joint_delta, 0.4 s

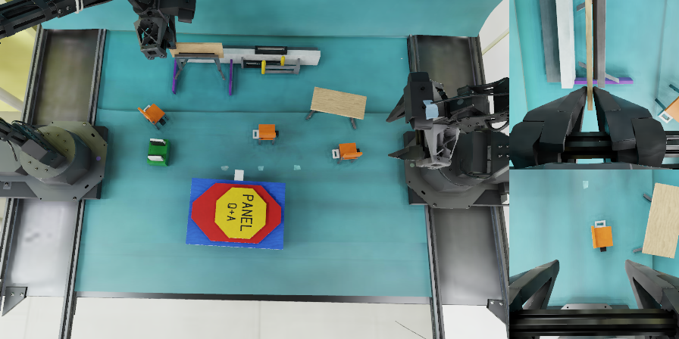R joints -9 -51 49 4 64 -9, 15 -268 221, 1 48 -88, 100 -1 0, 66. L joints 52 1 22 -15 56 58, 267 200 131, -1 -26 -96, -100 0 1, 5. Camera -205 1 869, 22 0 -97, 2 -100 0

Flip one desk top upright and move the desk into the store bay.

R500500500500500500501 L499509492498501503495
